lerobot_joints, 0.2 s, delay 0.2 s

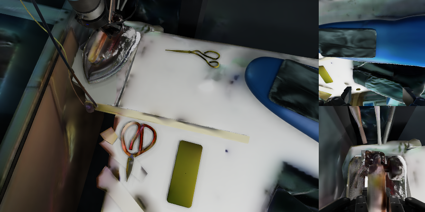R joints 67 -72 105 -110 -100 -30, 489 -420 91, -28 -7 -96, -15 99 -3, 30. L joints 73 -127 111 -102 -82 -15, 370 368 436, 48 0 -88, 0 100 0, 87. Camera 948 -15 862, -38 -17 -91, -47 88 3
{"right_j1.pos": 66.9, "right_j2.pos": -72.0, "right_j3.pos": 105.2, "right_j4.pos": -109.5, "right_j5.pos": -99.9, "right_j6.pos": -30.4, "right_grip.pos": 35, "left_j1.pos": 73.1, "left_j2.pos": -126.5, "left_j3.pos": 111.3, "left_j4.pos": -102.1, "left_j5.pos": -82.1, "left_j6.pos": -15.1, "left_grip.pos": 100}

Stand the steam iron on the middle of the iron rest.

{"right_j1.pos": 66.9, "right_j2.pos": -72.0, "right_j3.pos": 105.3, "right_j4.pos": -109.9, "right_j5.pos": -99.9, "right_j6.pos": -30.4, "right_grip.pos": 52, "left_j1.pos": 73.1, "left_j2.pos": -126.5, "left_j3.pos": 111.3, "left_j4.pos": -102.1, "left_j5.pos": -82.1, "left_j6.pos": -15.1, "left_grip.pos": 100}
